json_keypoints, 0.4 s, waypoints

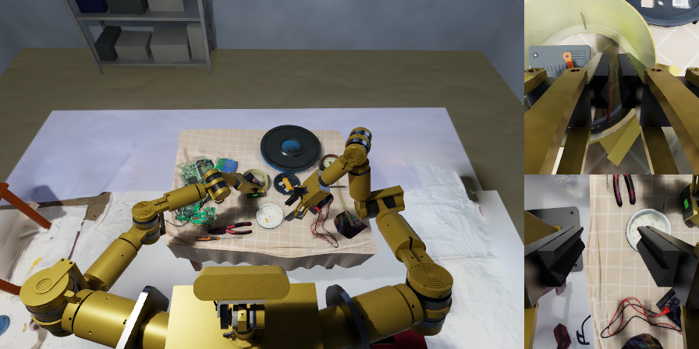R 375 -149 271, 3 40 -91, 100 -7 0, 50. L 631 -46 40, 38 -48 -79, -77 -64 2, 8. Camera -143 -17 1248, 57 -3 -82, -2 -100 2
{"right": {"points": [371.6, -197.5, 381.1, 339.5, -146.4, 271.6, 409.7, -151.5, 271.3]}, "left": {"points": [585.2, 12.0, 135.0, 620.0, -54.5, 40.4, 641.4, -36.8, 39.9]}}

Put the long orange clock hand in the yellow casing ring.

{"right": {"points": [371.5, -197.5, 381.1, 339.2, -146.4, 271.5, 409.8, -151.4, 271.3]}, "left": {"points": [585.0, 16.3, 135.2, 618.1, -49.4, 39.3, 640.8, -30.9, 39.0]}}
